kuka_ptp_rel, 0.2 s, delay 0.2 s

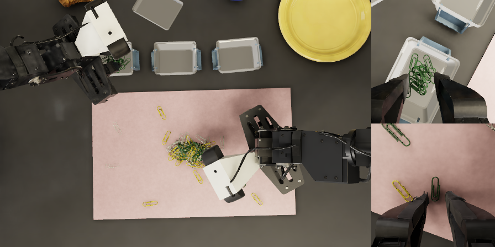R joints -1 13 33 -1 46 -30, 11 -138 14, 0 -1 -100, 88 47 0, 18. L joints 27 1 45 2 16 -3, 176 141 51, 22 -41 -88, -88 -48 0, 25. Camera 3 -3 862, 7 2 -100, 0 -100 -2

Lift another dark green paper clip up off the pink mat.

R: PTP_REL {A1 0.01, A2 0.08, A3 0.06, A4 -0.10, A5 -0.18, A6 0.05}
R: GRIP(3.0)
L: GRIP(26.1)
